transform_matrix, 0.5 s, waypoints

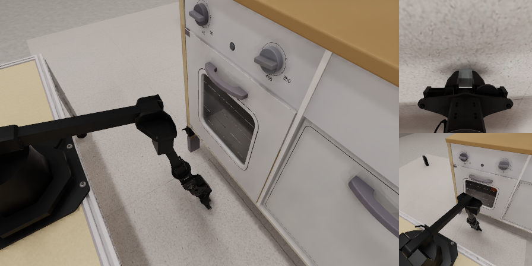R 349 -43 16, 33 -3 -94, 10 99 0, 22. Camera 151 -314 742, 35 54 -76, 84 -54 0
matrix: -0.937 0.103 0.334 0.349 0.098 0.995 -0.034 -0.043 -0.336 0.001 -0.942 0.016; gripper: 0.022

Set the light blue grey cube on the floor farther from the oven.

matrix: -0.952 -0.035 0.305 0.318 -0.031 0.999 0.017 0.005 -0.305 0.006 -0.952 0.058; gripper: 0.014
